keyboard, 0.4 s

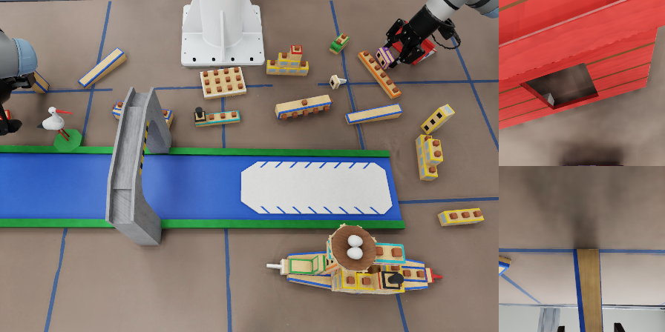R -584 704 594, -1 50 86, -100 7 -5, 49. L 485 773 758, -41 90 -12, 27 0 -96, 64. Camera 791, 4 91 42, 100 -5 0

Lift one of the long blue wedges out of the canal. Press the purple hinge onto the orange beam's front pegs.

R> r2 s5 L> r21 x40
